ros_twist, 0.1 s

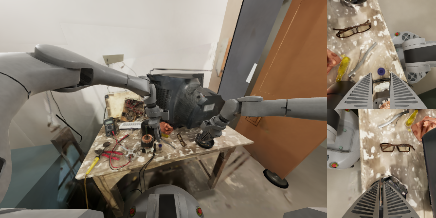R 389 -265 82, 29 19 -94, 93 15 32, 6. L 372 49 111, -7 -18 -98, -99 12 5, 43. Base. Camera -121 26 589, 89 -1 -45, 0 -100 1

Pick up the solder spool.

right_twist: {linear: {x: 0.038, y: -0.129, z: -0.044}, angular: {x: -0.05, y: 0.71, z: -0.58}}
right_gripper: {position: 0.002}
left_twist: {linear: {x: 0.030, y: 0.018, z: -0.029}, angular: {x: 0.43, y: -0.34, z: -0.93}}
left_gripper: {position: 0.045}
cmd_vel: {linear: {x: 0.000, y: 0.000}, angular: {z: 0.00}}
